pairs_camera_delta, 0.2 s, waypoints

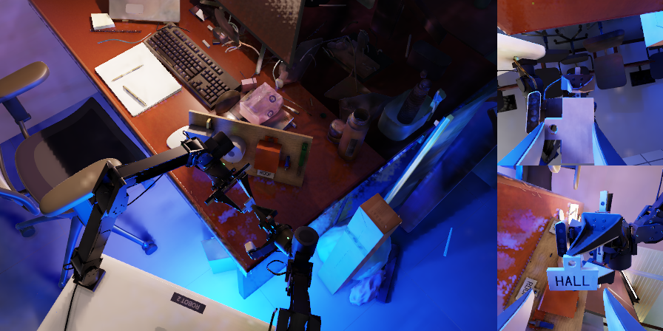R 26 134 1191, -65 -57 51, -23 -49 -84, 68. L -8 109 1205, 66 75 4, 73 -66 17, 44. Camera 1244, 0 -51 -86

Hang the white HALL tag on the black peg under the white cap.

R: position x=-9 y=-7 z=+3 rotation rx=+1.1 ry=+0.0 rz=-0.7 grip=+1 | L: position x=+0 y=+0 z=+0 grip=-44
